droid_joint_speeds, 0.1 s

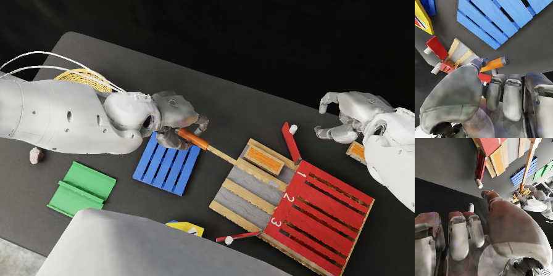R joints 114 -22 -66 69 -40 -18 10, 576 -147 143, 0 35 -94, -100 0 -1, 35, tips -46 -74 196, -43 -118 194, -21 -78 98, -2 -81 93, 17 -87 81. L joints 103 -37 -48 88 -75 -16 -7, 457 118 90, -8 -25 -97, 98 -20 -3, 16, tips -41 87 192, -41 111 191, -19 78 100, 0 81 94, 19 84 83. Camera 197 -11 842, 34 12 -93, 34 -94 0

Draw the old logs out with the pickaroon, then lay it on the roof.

[0.00, 0.00, 0.00, 0.00, 0.00, 0.00, 0.00, 0.60, 0.000, 0.000, 0.000, 0.000, 0.000, 0.000, 0.000, 0.000, 0.000, 0.000, 0.000, 0.000, 0.000, 0.000, 0.000, -0.14, 0.05, 0.00, -0.13, -0.02, -0.08, 0.04, 1.00, 0.000, 0.000, 0.000, 0.000, 0.000, 0.000, 0.000, 0.000, 0.000, 0.000, 0.000, 0.000, 0.000, 0.000, 0.000]
